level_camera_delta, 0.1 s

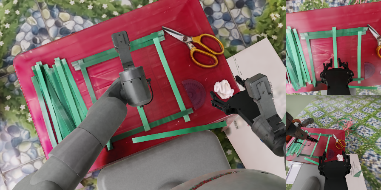R 215 963 186, -43 58 69, 85 1 52, 70. L -36 1134 236, -8 97 24, 95 0 31, 25. Camera 1179, 0 98 17, 100 0 0

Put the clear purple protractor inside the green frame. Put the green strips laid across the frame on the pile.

L501505504500500500501
